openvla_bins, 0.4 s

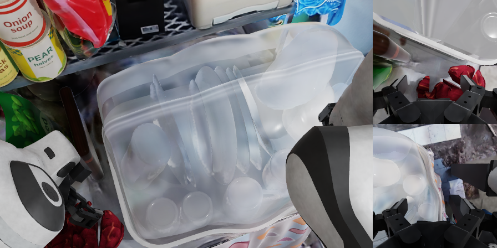R 218 71 710, 1 42 91, 11 90 -42, 85. L -193 139 882, 31 29 91, 63 65 -42, 85. Camera 983, 0 -40 -92

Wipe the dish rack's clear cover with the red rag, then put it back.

128 128 128 128 128 128 255 128 128 128 128 128 128 254
